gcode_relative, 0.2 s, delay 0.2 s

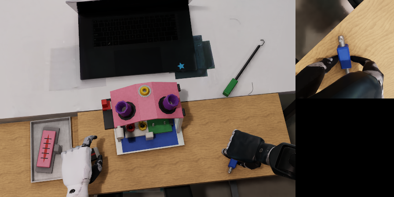R 362 -252 10, -7 1 -100, 59 81 -3, 19, tips 10 93 161, 10 138 177, -5 100 117, -19 108 113, -38 117 111. L 386 137 83, 56 -43 -71, 83 21 52, 47, tips 10 97 159, 11 165 162, 26 112 111, 34 109 111, 57 108 108. Camera 117 6 1117, 37 -1 -93, -3 -100 0

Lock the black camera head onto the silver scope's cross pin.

T1 G91 G1 X0.0 Y0.0 Z0.0 A0.0 B0.0 C0.0 S0.0
T2 G91 G1 X-2.9 Y4.4 Z-9.6 A-6.1 B4.9 C-2.0 S52.7
